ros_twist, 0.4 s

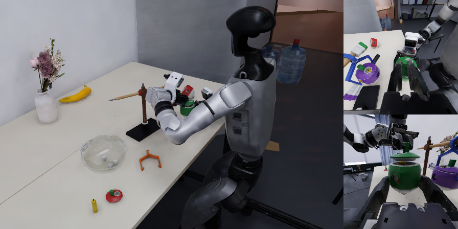R 228 -5 105, 43 88 17, 90 -44 -1, 60. L 235 2 171, -18 -90 -40, -98 19 2, 10. Camera -264 889 718, 46 -72 -52, -84 -54 0

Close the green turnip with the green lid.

right_twist: {linear: {x: 0.000, y: 0.000, z: 0.000}, angular: {x: 0.00, y: 0.00, z: 0.00}}
right_gripper: {position: 0.045}
left_twist: {linear: {x: 0.000, y: 0.000, z: -0.012}, angular: {x: 0.00, y: 0.00, z: 0.00}}
left_gripper: {position: 0.000}
